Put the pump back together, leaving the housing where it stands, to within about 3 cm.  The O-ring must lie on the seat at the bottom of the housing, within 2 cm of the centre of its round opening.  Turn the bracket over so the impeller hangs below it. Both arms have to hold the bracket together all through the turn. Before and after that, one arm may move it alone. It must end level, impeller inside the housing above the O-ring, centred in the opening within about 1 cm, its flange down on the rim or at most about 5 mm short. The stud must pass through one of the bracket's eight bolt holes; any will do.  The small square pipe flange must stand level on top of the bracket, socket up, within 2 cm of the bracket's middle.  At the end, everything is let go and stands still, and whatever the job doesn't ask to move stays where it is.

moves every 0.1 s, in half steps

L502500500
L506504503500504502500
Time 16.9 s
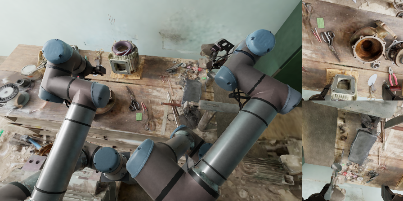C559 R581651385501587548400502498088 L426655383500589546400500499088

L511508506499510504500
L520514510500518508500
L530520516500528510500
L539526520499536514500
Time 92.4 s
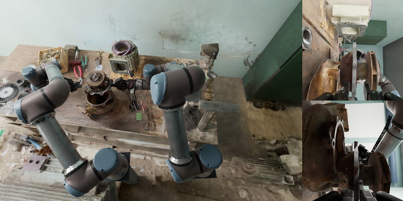C559 R426720417400503506497400504010 L376720418600497499497400504028

hold
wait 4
L510500500
L520500500
L529500499
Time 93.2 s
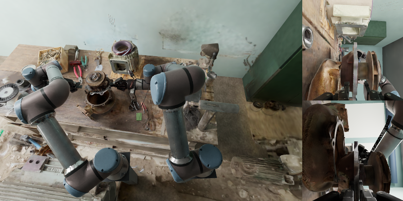C559 R426720417400503506497400504010 L376721418600496499496400504028

L535496501
L535496501
L535496501
L532496502502502502500
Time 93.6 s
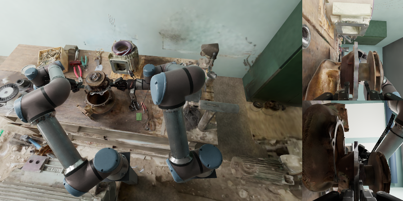C559 R426720417400503506497400504010 L380721418600496499496400504028

L528496501
L526496501
L524496501
L518496500
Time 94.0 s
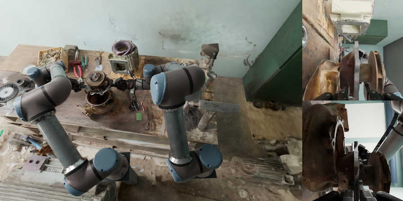C559 R426720417400503506497400504010 L383721418600497499497400504028

L516496499
L516496501
L516496501
L514496501
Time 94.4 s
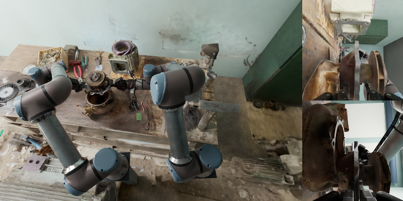C559 R426720417400503506497400504010 L385721418600497499497400504028

L514496501
L512496500
L512496500
L512496500
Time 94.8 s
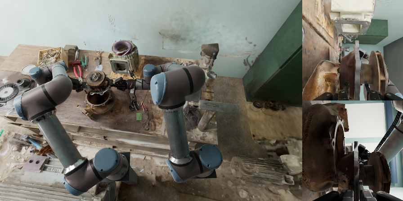C559 R426720417400503506497400504010 L386721418600497499497400504028

L512496500
L510496500
L510496500
L510496500
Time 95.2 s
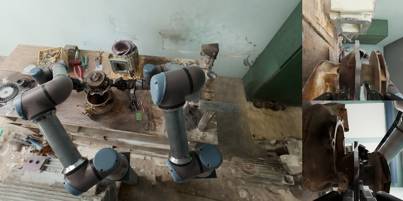C559 R426720417400503506497400504010 L387721418600497499497400504028

L510494500
L510494500
L510494500
L510496500
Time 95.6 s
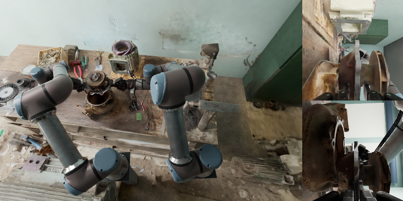C559 R426720417400503506497400504010 L388721418600497499497400504028

L508496500500500500472
L506496501500500500472
L506496501502500500472
L504496501
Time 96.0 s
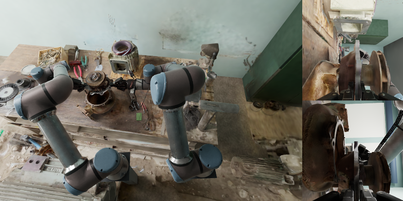C559 R426720417400503506497400504010 L389721418600497499497400504012

L504496501502500500487
L504498501500500500491
L502498500500500500491
L502498500500500500491
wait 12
R498458491502502502490 L501452494499502504491
R497416483501502504490 L500406490501504506491
R492396460497508516490 L497374473497510516491
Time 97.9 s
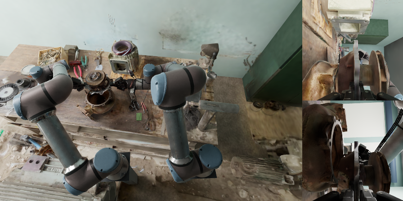C559 R426717416400502506498400504010 L389717418600498499498400503010

R487386438493514525490 L492354458493514525491
R484410434489514526490 L493374454487514526491
R486432436483512527490 L492400456481514527491
R489450443479510524490 L495424462477512524491
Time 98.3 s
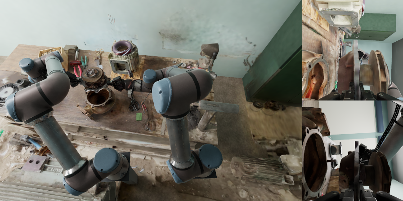C559 R425706410401493512508401508010 L388703413599508493509401507010

R490460449477508522490 L496438467473510521491
R491470462482506517490 L499456475480506517491
R493474464480506517490 L498462477479506516491
R491476464479506516490 L498464477479504516491
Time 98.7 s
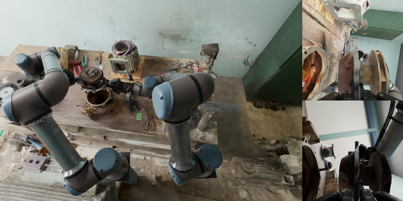C559 R424703405402487516516403517010 L387697410598515488517403516010

R491476462476506520490 L499462475474506517491
R491478462476506518490 L499464475476504518491
R491476462474504519490 L499462473472504519491
R490476459471504521490 L499462471470504521491
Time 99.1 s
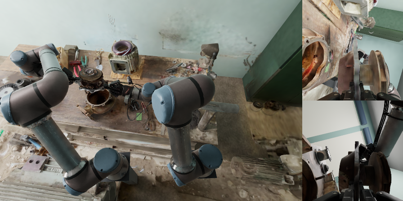C559 R423701400404482520523407527010 L387693407597521485524406526010

R490476457470504521490 L500460469467504522491
R490480466476502518490 L499468475474504517491
R493478464470500519490 L499468473468500518491
R493476464466498520490 L499468473464498517491
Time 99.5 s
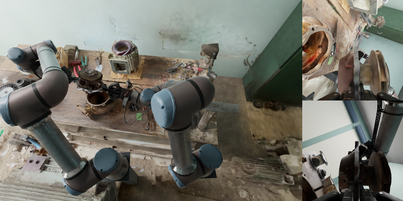C559 R421700395405477523530413538010 L386690404595526481532413537010

R494476468468498518490 L501470476466498516491
R494474468460494519490 L501470476458494516491
R496472471454492518490 L501472476452490517491
R495472473448488518490 L499472473446488518491
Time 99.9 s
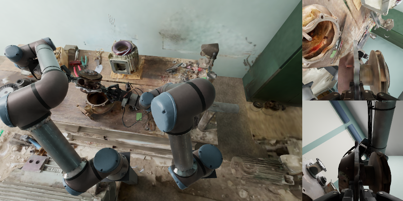C559 R421698392407475526535423553010 L386686401593529478536423552010

R497472473444486518490 L499474473442484517491
R497474475442484517490 L499478473440484517491
R497476475442484517490 L499480475440482517491
R496480477439484519490 L500484478438482516491
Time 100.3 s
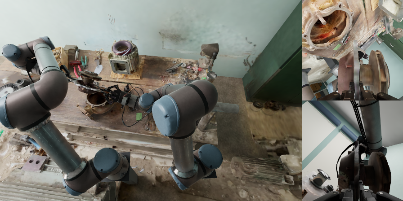C559 R420696388407475526536441572010 L386684398593530477537441571010

R498482479439484519490 L500488478437482518491
R498486481439482519490 L500490480437482518491
R497486483439482519490 L500492482437482518491
R498488487439482519490 L501494486437482518491
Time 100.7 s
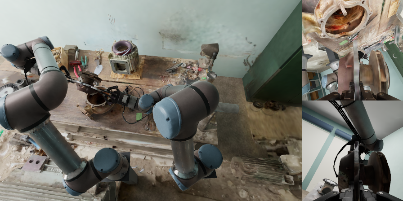C559 R420695386407475526534465587010 L386683396592531476535464587010

R498488489439482519490 L500496488438482516491
R500488492439484519490 L502496490438482516491
R499488494439484519490 L502496492438482516491
R499488496439484519490 L501496494438482516491
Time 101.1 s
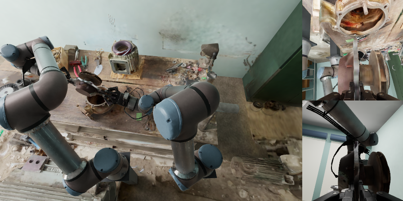C559 R420695385407475526529491595010 L386683395592531475529490595010

R498490498439484519490 L503496496438482516491
R500490500439482519490 L502496498438484516491
R500490500439482519490 L502496498438484516491
R500490500440482517490 L502498500436484516491
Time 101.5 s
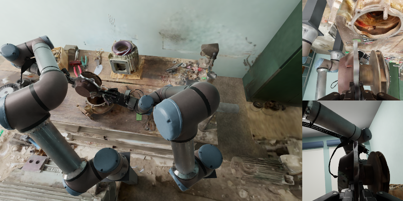C559 R420695384407475526521519596010 L386683395591531474522517596010

R500490500440482517490 L502500500435482518491
R500490500440484517490 L502500500435482518491
R500490502439484519490 L502498500435482518491
R500490502439484519490 L502498502438482516491
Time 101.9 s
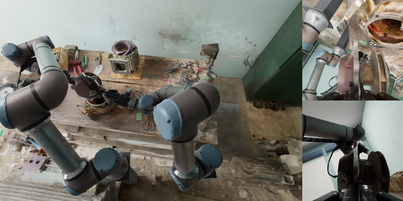C559 R420695384406475525512544589010 L386683395591531473512543589010

R500488502439484519490 L502498502438482516491
R501488504440482517490 L502500502438482514491
R501488506440480515490 L502500502436480514491
R504486513440478513490 L501502504437476510491
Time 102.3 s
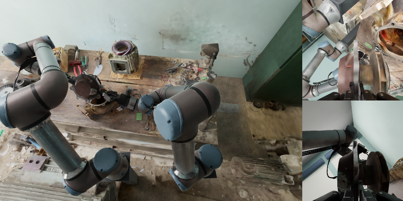C559 R420694384406475525502566575010 L386684395591529472502565576010

R505486517441474509490 L501502504437474508491
R506488524442472507490 L501508506438472504491
R507490528442470503490 L501512506438470502491
R508498532443470499490 L503524507441468499491
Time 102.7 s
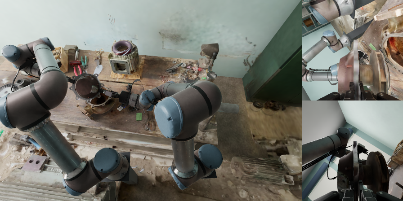C559 R421694387404479520493583556010 L386685396594525476492582557010

R509504536445468498490 L503532507442468495491
R508506530458476498490 L503528507454474495491
R506510530462476497490 L503532507458476494491
R506514530466478495490 L503536505463478493491
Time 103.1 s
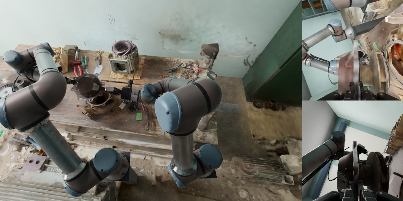C559 R422695390402483513489592537010 L386688397597520483488592538010

R506518530467478494490 L503538505463478493491
R506522530467478492490 L503542505465478491491
R504524529469480492490 L503544505465478491491
R504526529469480492490 L503546505465480489491
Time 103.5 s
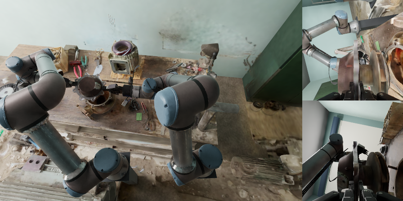C559 R423698394401488505489597522010 L386693398598515489488597523010

R503522525473482493490 L503542505471482490491
R503524525475484493490 L505542505471484490491
R503526525475484491490 L505542505473484491491
R503526525475484491490 L505544505473484491491
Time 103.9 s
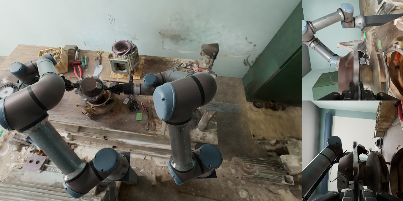C559 R423702397400491500491599510010 L386698398599510495491599511010

R503528525475484491490 L505544505473484491491
R502520519481488492490 L504536503479488492491
R501520516487490493490 L504534503485490493491
R501520515493492495490 L504532501491492492491
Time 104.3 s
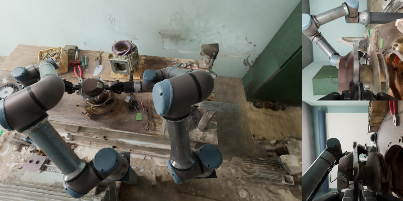C559 R424705399400495495495600501010 L387703399600506500494600502010

R499520514497492495490 L504532501495492493491
R499520514499492496490 L504530501497492493491
R500520512499492496490 L504530503497494495491
R500518512501494496490 L504526503499494496491
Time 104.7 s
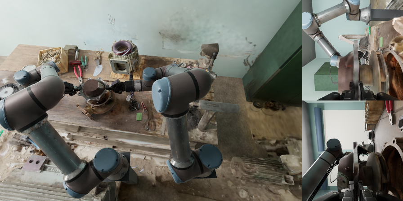C559 R424708401400497491497600499010 L387707399600504504496600501010

R500518510501494496490 L504524503499494496491
R500516508501494496490 L504522501499496496491
R498514508 L502520500499496496491
R499512506 L502518500
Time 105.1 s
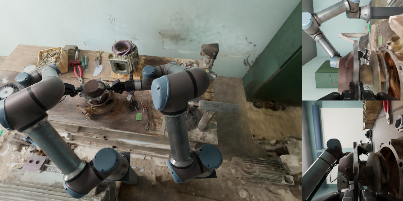C559 R424710402401498489498600500010 L387709399600503506497600501010

R499510506 L502516500498496498491
R499510506500496498490 L502514500
R499508506 L502514500
R499508506 L502512500498496498491
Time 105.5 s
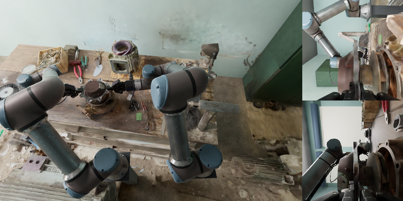C559 R424711403401499488499600499010 L387711400600502507498600500010

R499506504 L502512500
R499506504 L502510500
R499504504500498498490 L502510500
R499504504 L502508500500498498491
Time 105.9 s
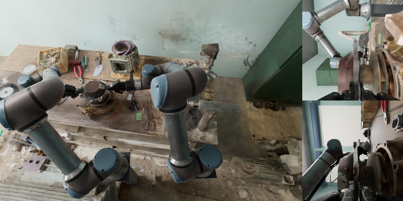C559 R424712403401499487499600499010 L387712400600501508499600500010

R499504504 L502508500
R500504502500498498490 L502508500
R500506502 L502508500500498498491
R500506502500496498490 L502508500
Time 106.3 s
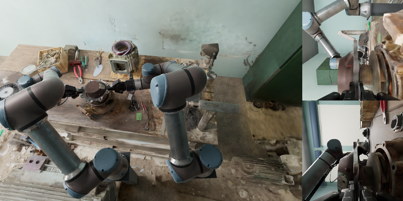C559 R424713404401500486500600500010 L387713400600501509499600501010

R499506504 L502508500
R499506504 L502508500498498498491
R500504502 L502508500
L500506500
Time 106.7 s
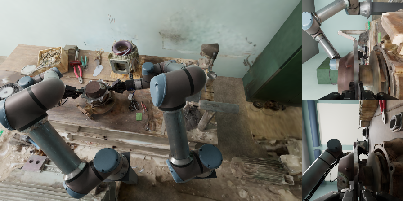C559 R424714404401501485501600500010 L387714400600500510499600501010

L500504498
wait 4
R498502498502504500490 L500502502498504498491
R499504496502508500490 L499506506498508498491
R497506493502510502490 L498506508500510498491
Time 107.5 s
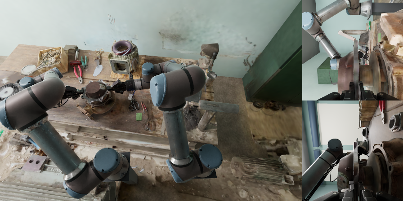C559 R424715404401501486501600500010 L387715400600499509501600500010

R499506494502510502490 L500506508500510498491
R499508496500506502490 L501508506500506498491
R498508498 L501510504
R498508498 L502510502
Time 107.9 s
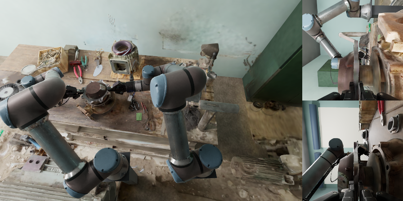C559 R424716404401500489500600500010 L387716400600499506501600500010

R498508498 L502510502
R498508498 L502508502
R498510498 L502508502
R498510498 L502508502
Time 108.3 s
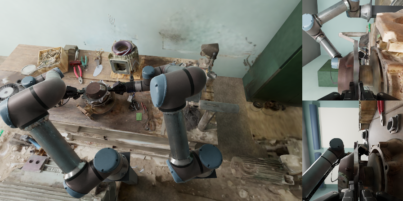C559 R424716404401500489500600500010 L387717401600498506502600500010

R498510498 L502508500
R498510498 L502508500
R498510498 L502508500
R498510498 L502508500
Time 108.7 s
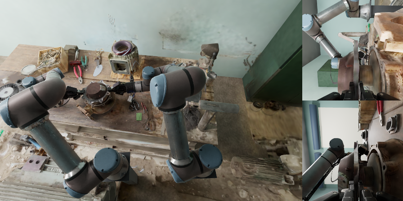C559 R424717404401500489500600500010 L387718401600498506502600500010

R498510498 L502508500
R498510498 L502508500
R498510498 L502508500
R498510498 L502508500
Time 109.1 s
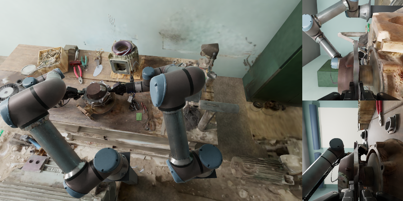C559 R424718404401500489500600500010 L387719401600498506502600500010

R498508498 L502506500
R498506498 L502504500
R498504498
R498502498
R498502498
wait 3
R501504496500502498490 L502500500502502502491
R503504496 L504500501
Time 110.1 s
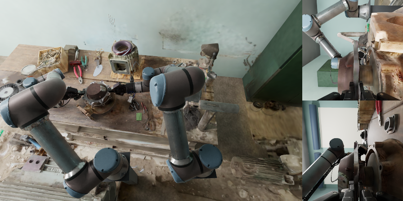C559 R424719403401500489500600500010 L387720401600499506501600500010

R503506494 L504500503501504504491
R503504496 L504500503
R503506496 L504500503
R502506498 L504500503
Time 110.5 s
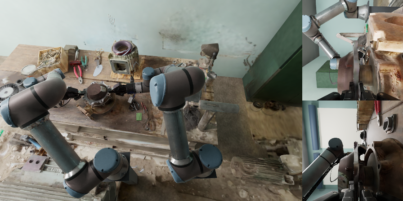C559 R425720403401501490501600500010 L387721401600500505500600500010

R502508498 L502502502
R500508498 L502502500
R500508500 L502502500
R500510500 L502504500
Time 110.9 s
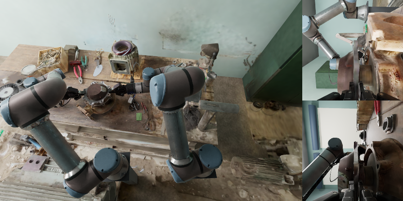C559 R425720403401501490501600500010 L387721401600500505500600500010

R500510500 L502504500
R500510498 L502506500
R500510498 L502506500
R500510498 L502506500
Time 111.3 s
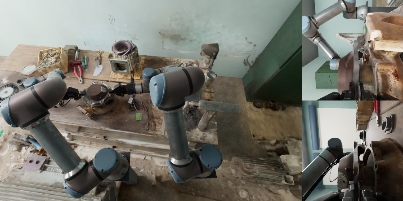C559 R425721403401501490501600500010 L387722401600500505500600500010

R500510498 L502506500
R500510500 L502506500
R500510500 L502508500
R500512500 L502508500
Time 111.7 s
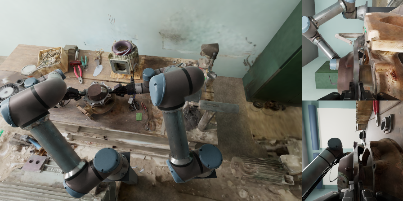C559 R425722403401501490501600500010 L388723401600500504500600500010

R500510498 L502508500
R500508498 L502504500
R500506498
R500504498
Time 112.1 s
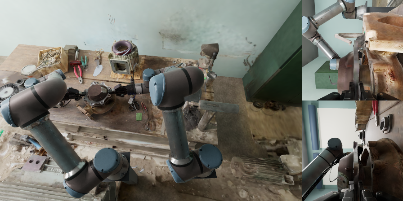C559 R425723403401501490501600500010 L388723401600500504500600500010

hold
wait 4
R500504500500500500514
R500502500500500500507
R500502500500500500507
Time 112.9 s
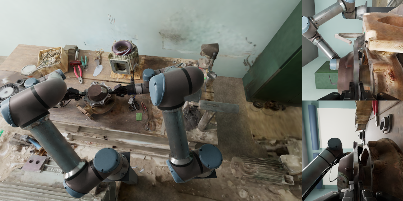C559 R425723403401501490501600501013 L388723401600500504500600500010

R500502500500500500507
hold
hold
hold
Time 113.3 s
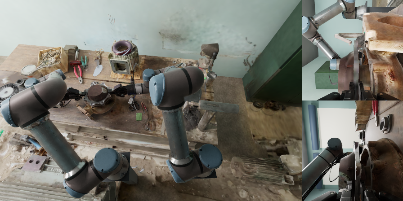C559 R425723403401501490501600501017 L388723401600500504500600500010

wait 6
R502502498
hold
R504502499
R504502499
R504502499 L502500502500500500514
L500500502500500500508
L500500502500500500508
